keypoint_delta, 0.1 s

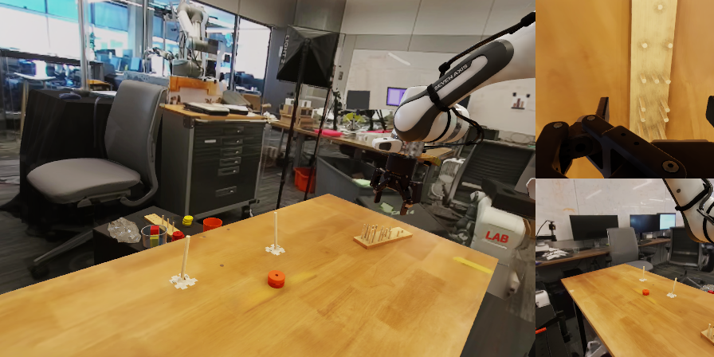R 400 303 818, 0 100 0, 53 0 -85, 88. Camera 401, 4 30 95, 99 -13 0

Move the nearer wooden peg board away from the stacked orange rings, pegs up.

R502494494503501495498500502
